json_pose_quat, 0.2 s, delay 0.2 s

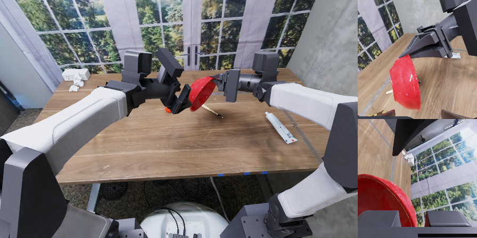R 448 -126 252, 55 82 -19, 43 -7 90, 5. L 353 -4 245, 42 -84 -34, -91 -39 -16, 74. Camera -98 55 622, 68 -7 -73, -10 -99 0
{"right": {"position": [0.448, -0.126, 0.252], "rotation": [0.058, 0.370, 0.679, 0.632], "gripper": 0.005}, "left": {"position": [0.353, -0.004, 0.245], "rotation": [0.258, 0.657, -0.488, 0.513], "gripper": 0.074}}

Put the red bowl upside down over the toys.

{"right": {"position": [0.450, -0.126, 0.274], "rotation": [0.079, 0.333, 0.682, 0.646], "gripper": 0.000}, "left": {"rotation": [0.259, 0.656, -0.489, 0.513]}}
